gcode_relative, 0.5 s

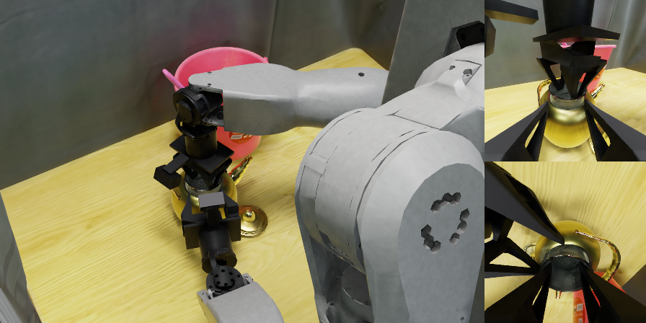R 488 126 101, -1 1 -100, 96 29 -1, 45. L 452 143 97, 93 -37 -5, -37 -93 0, 59. Camera -176 465 1014, 55 -35 -76, -54 -84 0

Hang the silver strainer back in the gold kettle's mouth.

T1 G91 G1 X0.5 Y0.3 Z-11.3 A-0.8 B0.1 C0.3 S64.8
T2 G91 G1 X0.0 Y0.0 Z0.0 A0.0 B0.0 C0.0 S59.9
